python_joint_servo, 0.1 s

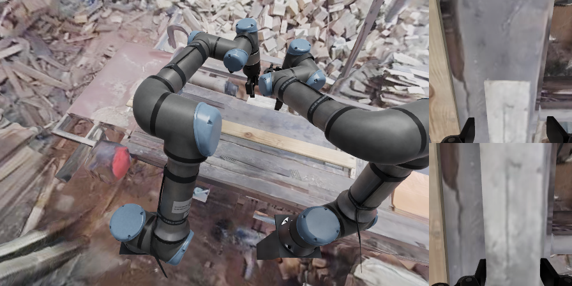R joints -72 -103 -104 -64 90 -53, 557 -262 130, -1 -1 -100, 95 -32 -1, 60. L joints -112 -124 -69 -77 75 -94, 595 -147 174, -8 -25 -96, 95 -31 0, 77. Camera -153 40 991, 50 -1 -87, 1 -100 2
right.servo_j([-1.253, -1.795, -1.813, -1.117, 1.565, -0.931])
right.gripper.move(0.060)
left.servo_j([-1.947, -2.158, -1.206, -1.341, 1.305, -1.633])
left.gripper.move(0.077)

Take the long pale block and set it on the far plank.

right.gripper.move(0.020)
left.servo_j([-1.961, -2.190, -1.267, -1.243, 1.305, -1.652])
